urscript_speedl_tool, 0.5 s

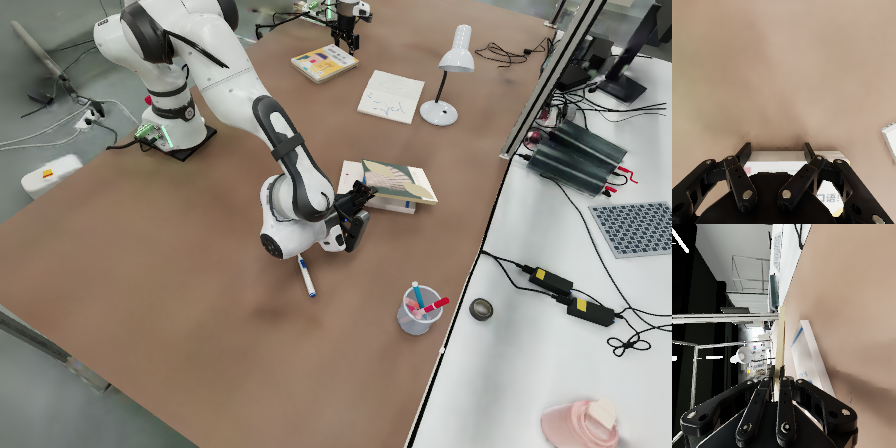R 141 752 664, 70 24 67, -17 97 -17, 12. L 84 854 1559, 0 100 0, 66 0 -75, 88. Camera 862, 5 80 59, 100 -6 0

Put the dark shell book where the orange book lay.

speedl(in_tool([0.000, 0.000, 0.000, 0.00, 0.00, 0.00]), a=5) # right
rq_move(254) # right
speedl(in_tool([-0.020, -0.006, -0.001, 0.00, 0.01, -0.05]), a=5) # left
rq_move(0) # left
